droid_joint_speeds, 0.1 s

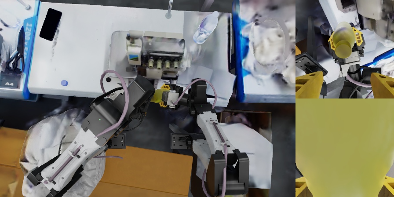R joints 3 76 24 -8 -56 -70, 230 -67 388, 23 85 -47, 96 -13 23, 58. L joints -44 79 91 -79 6 -111, 196 4 579, 21 -34 -91, 88 -34 33, 56. Camera 161 -9 1166, 7 1 -100, 0 -100 -1

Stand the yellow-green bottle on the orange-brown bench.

[-0.01, 0.02, -0.01, 0.00, -0.03, -0.02, 0.81, 0.03, -0.02, -0.01, 0.01, 0.04, 0.04, 0.40]
